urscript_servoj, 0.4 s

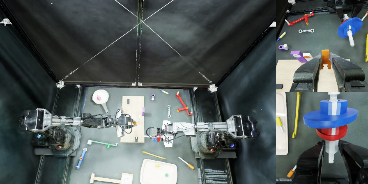R joints -5 -13 36 3 56 -5, 13 -169 125, -2 17 -98, 100 0 -2, 22. L joints 9 -7 39 -6 -4 14, 78 10 193, 13 -87 -47, -99 -8 -13, 13. Camera -218 11 1249, 43 -1 -90, 2 -100 2
servoj([-0.0811, -0.2272, 0.6302, 0.0442, 0.9747, -0.0851]) # right
rq_move(163) # right
servoj([0.1550, -0.1203, 0.6847, -0.0969, -0.0782, 0.2518]) # left
rq_move(201) # left

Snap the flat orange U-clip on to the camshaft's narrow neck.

rq_move(255) # right
servoj([0.0322, 0.2066, 0.4984, 0.0337, -0.5244, -0.0274]) # left
rq_move(255) # left
